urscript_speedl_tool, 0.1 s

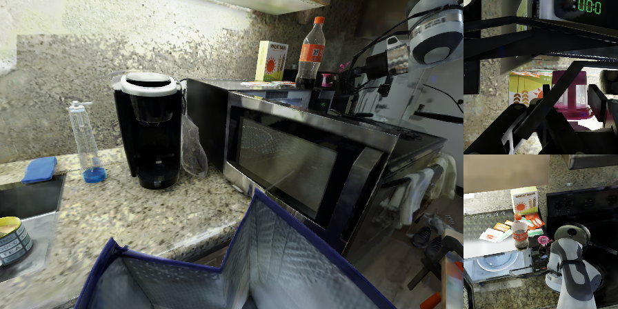R 376 39 787, -73 39 56, -61 1 -80, 43. Camera 365, 3 43 90, 100 -7 0

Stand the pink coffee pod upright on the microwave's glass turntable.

speedl(in_tool([0.000, 0.000, 0.000, 0.00, 0.00, 0.00]), a=5)
rq_move(247)
